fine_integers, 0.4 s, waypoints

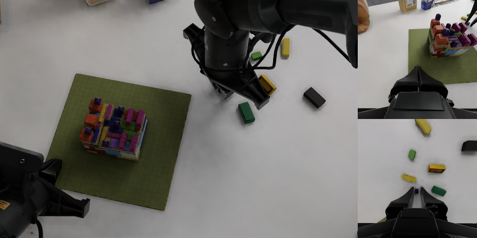R 330 -149 15, 1 -3 -100, -91 -41 0, 15. L 272 132 13, 62 -40 -68, -54 -84 0, 0. Camera 8 -3 688, 39 -9 -92, -27 -96 -2
33034,-14924,1453,26250,-16897,414,1453,27223,13200,1330,25791,-7518,11358,0

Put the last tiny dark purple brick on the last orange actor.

33105,-15019,2750,27269,-15227,371,1422,26846,13309,759,25995,-7765,10851,0
